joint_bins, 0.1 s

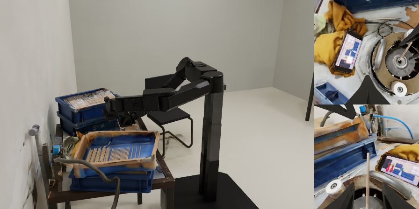R joints -37 20 56 -86 -54 -9 10, 653 27 137, 72 67 -15, 64 -73 -24, 37. L joints 84 -24 -90 42 80 -56 -45, 730 113 218, 15 -56 -81, -96 -27 0, 0. Torso joints 60. Base. Camera 938 1833 942, -26 -90 -34, -96 28 0

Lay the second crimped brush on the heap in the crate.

128 128 128 129 128 128 128 97 128 128 128 128 128 128 128 0 128 128 128 128
